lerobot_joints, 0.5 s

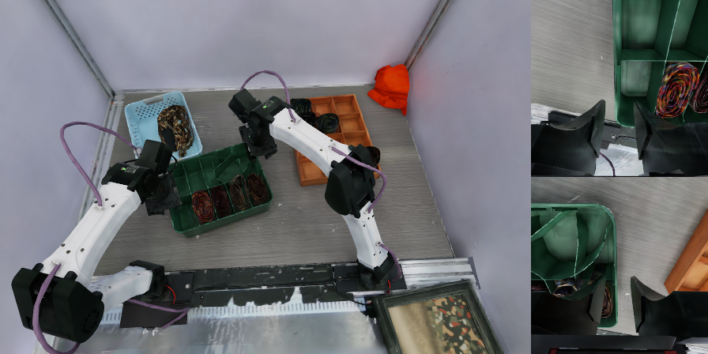R joints 42 128 121 -66 8 22, 363 -1 111, 30 10 -95, 30 -95 0, 36. L joints -16 67 54 -62 -11 -32, 203 263 115, 29 11 -95, 31 -95 -1, 36. Camera -104 8 873, 46 -3 -89, -5 -100 1
{"right_j1.pos": 41.8, "right_j2.pos": 127.6, "right_j3.pos": 121.0, "right_j4.pos": -65.9, "right_j5.pos": 8.1, "right_j6.pos": 22.5, "right_grip.pos": 41, "left_j1.pos": -15.7, "left_j2.pos": 67.3, "left_j3.pos": 54.4, "left_j4.pos": -61.7, "left_j5.pos": -10.6, "left_j6.pos": -31.8, "left_grip.pos": 41}

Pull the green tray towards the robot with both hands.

{"right_j1.pos": 42.3, "right_j2.pos": 127.3, "right_j3.pos": 120.1, "right_j4.pos": -65.3, "right_j5.pos": 8.4, "right_j6.pos": 23.2, "right_grip.pos": 41, "left_j1.pos": -15.5, "left_j2.pos": 66.7, "left_j3.pos": 54.1, "left_j4.pos": -61.2, "left_j5.pos": -10.4, "left_j6.pos": -31.3, "left_grip.pos": 41}
